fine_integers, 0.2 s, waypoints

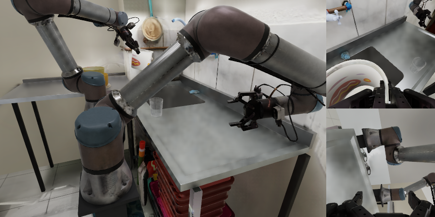R 478 -230 151, -89 41 -18, -11 19 98, 88. L 301 490 328, 47 -44 -77, -66 -75 3, 8. Camera 8 -755 442, 33 87 -38, 94 -35 0
47765,-23012,15088,9462,-17175,-13158,8760,30106,48967,32791,25575,-9490,9163,790

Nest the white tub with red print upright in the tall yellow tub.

47782,-23016,15087,9455,-17172,-13159,8760,25223,59776,32967,27274,-5548,10884,25
